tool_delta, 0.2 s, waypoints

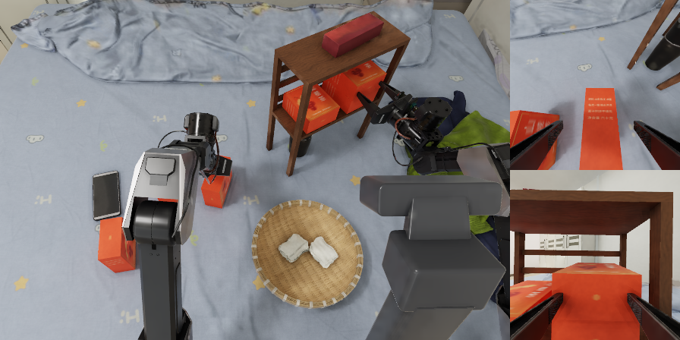R 322 609 636, -52 -2 85, 85 -1 52, 71. L -95 738 476, 9 88 46, 98 0 -21, 81. Camera 876, 2 85 53, 100 -2 0

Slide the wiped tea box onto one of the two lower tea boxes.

R497498500500498501501 L499499500500500500501
